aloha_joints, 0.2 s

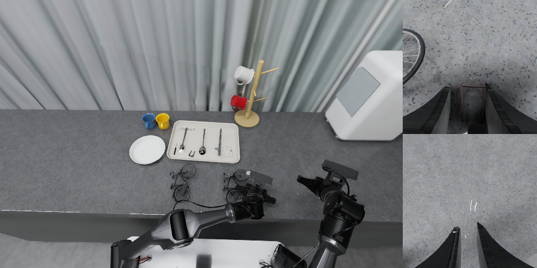R joints -32 48 -58 7 59 -5, 213 -407 196, 65 -33 -69, -46 -89 0, 14. L joints -75 136 -123 42 57 -69, 269 -227 12, 62 -24 -75, -37 -93 -1, 36. Camera -82 6 804, 65 1 -76, 1 -100 0
[-1.317, 2.368, -2.154, 0.725, 0.997, -1.196, 0.36, -0.566, 0.834, -1.020, 0.129, 1.035, -0.092, 0.14]

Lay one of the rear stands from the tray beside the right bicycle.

[-1.316, 2.362, -2.151, 0.731, 0.990, -1.203, 0.36, -0.566, 0.834, -1.020, 0.129, 1.035, -0.092, 0.14]
